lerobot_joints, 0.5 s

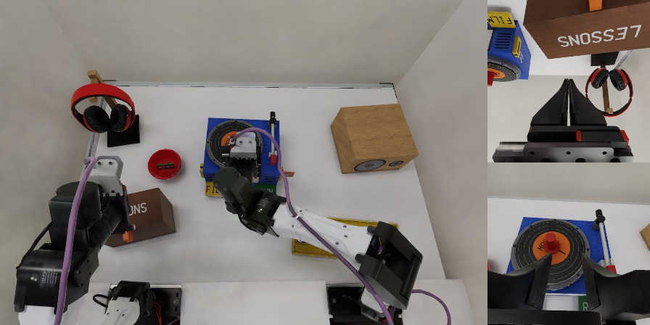R joints 58 108 76 12 60 12, 378 31 207, 98 -6 -18, -5 -99 9, 43. L joints -4 48 66 -64 -3 -4, 204 300 258, 70 1 -71, -2 100 -1, 0. Camera 35 49 887, 41 -2 -91, -1 -100 2
{"right_j1.pos": 58.1, "right_j2.pos": 108.2, "right_j3.pos": 76.3, "right_j4.pos": 11.5, "right_j5.pos": 60.5, "right_j6.pos": 12.5, "right_grip.pos": 48, "left_j1.pos": -4.3, "left_j2.pos": 48.0, "left_j3.pos": 66.4, "left_j4.pos": -63.7, "left_j5.pos": -3.4, "left_j6.pos": -3.8, "left_grip.pos": 0}

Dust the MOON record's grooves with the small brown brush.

{"right_j1.pos": 50.0, "right_j2.pos": 92.2, "right_j3.pos": 81.2, "right_j4.pos": -32.8, "right_j5.pos": 32.2, "right_j6.pos": 2.9, "right_grip.pos": 48, "left_j1.pos": -4.3, "left_j2.pos": 48.0, "left_j3.pos": 66.4, "left_j4.pos": -63.7, "left_j5.pos": -3.4, "left_j6.pos": -3.8, "left_grip.pos": 0}
